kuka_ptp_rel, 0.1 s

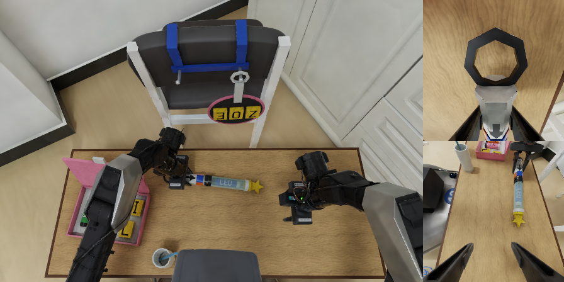R joints 17 107 -67 27 13 -75, 323 -189 451, -1 34 -94, 100 2 0, 59. L joints -22 147 -122 41 -16 -106, 436 97 345, -3 -39 -92, 100 -9 0, 32. Camera 160 -1 1276, 41 3 -91, 2 -100 -2

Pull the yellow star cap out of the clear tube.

R: GRIP(59.5)
L: PTP_REL {A1 0.00, A2 0.01, A3 -0.13, A4 0.12, A5 0.00, A6 -0.04}
L: GRIP(17.9)
